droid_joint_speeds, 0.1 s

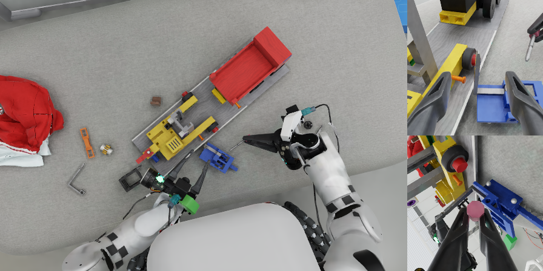R joints -14 -28 17 15 110 -17 51, 258 -119 50, 34 80 -49, -53 -27 -80, 9. L joints -32 32 -81 2 -39 23 -18, 235 5 81, 70 -69 -18, -71 -71 -4, 40. Camera 204 9 1023, 9 -3 -100, -22 -97 1

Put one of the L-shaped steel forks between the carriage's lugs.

[0.00, 0.00, 0.00, 0.00, 0.00, 0.00, 0.00, 1.00, 0.01, -0.02, 0.00, 0.05, 0.00, -0.01, -0.03, 0.00]
